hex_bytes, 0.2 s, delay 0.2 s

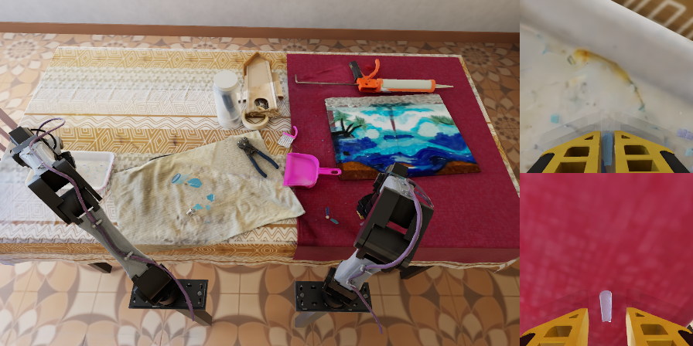R 346 932 368, 2 100 2, 41 1 -91, 21. L -648 941 553, -15 93 33, 91 0 42, 4. Camera 955, 1 87 50, 100 -1 0

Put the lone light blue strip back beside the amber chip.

8097FC7FB800800800C7F800800800800800800FFF
